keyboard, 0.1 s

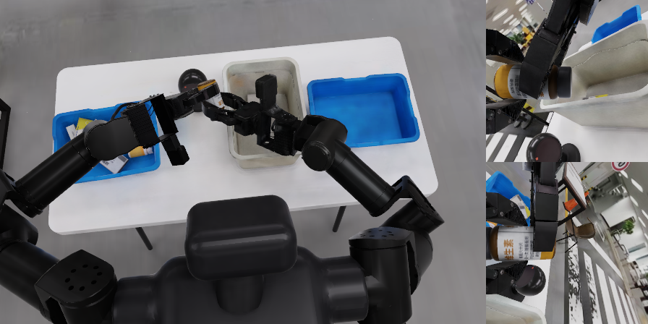R -100 1016 554, -75 35 56, 66 42 63, 49. L -109 992 576, 53 53 66, -79 60 16, 49. Camera 1296, -2 94 35, 100 2 0

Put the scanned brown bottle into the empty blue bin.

R> x43 L> x43
